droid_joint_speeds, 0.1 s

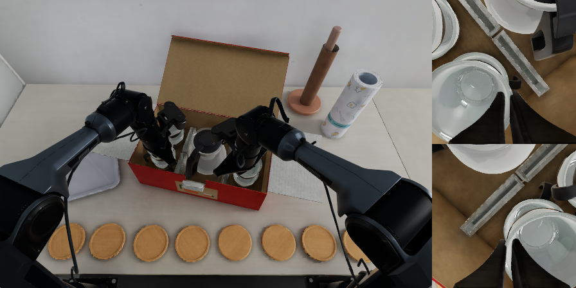R joints 38 105 -80 2 65 4, 300 -72 126, 8 6 -100, 52 -85 -1, 5. L joints -23 105 -82 -6 65 32, 349 132 129, 9 -13 -99, -80 -60 1, 5. Camera 0 -1 718, 54 -1 -84, -1 -100 1

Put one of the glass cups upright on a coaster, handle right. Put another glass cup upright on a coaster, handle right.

[-0.01, -0.48, 0.07, 0.00, -0.11, 0.00, 1.00, 0.04, -0.53, 0.08, -0.07, -0.10, -0.05, 1.00]
